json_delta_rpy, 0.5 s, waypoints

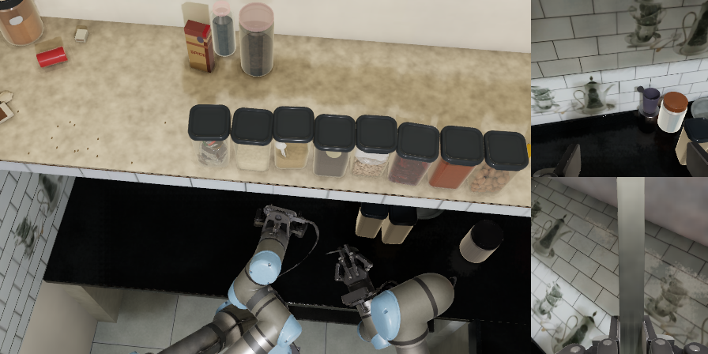R 376 170 467, 77 60 23, 41 -73 56, 20. L 372 371 666, 83 1 -56, 1 -100 0, 87. Camera -325 240 2228, 45 12 -89, 27 -96 0

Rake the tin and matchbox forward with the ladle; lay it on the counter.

{"right": {"position": {"x": -0.1, "y": -0.1, "z": 0.4}, "grip": 0.00}, "left": {"position": {"x": -21.9, "y": -64.6, "z": -19.6}, "rotation": {"roll": 6.1, "pitch": 6.5, "yaw": -16.4}, "grip": 1.00}}
